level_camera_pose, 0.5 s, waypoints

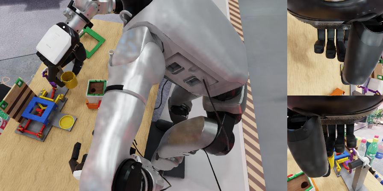R -241 564 385, 6 99 -16, -62 -9 -78, 43, tips 6 82 206, -10 177 199, -14 79 131, -32 79 122, -51 87 115. L -162 601 191, -41 7 91, 79 -48 39, 54, tips -54 -81 191, -71 -187 184, -50 -79 119, -66 -78 108, -83 -83 96. Camera 879, 0 87 49, 100 0 0
R440641346506599484438491422043t500500500i500500500m500500500r500500500l500500500 L459650298459507591579452539054t500500500i500500500m500500500r500500500l500500500

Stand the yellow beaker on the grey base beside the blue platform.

R433654327508599487451492413026i500499500 L459650298459507591579452539062t500499500i500501500
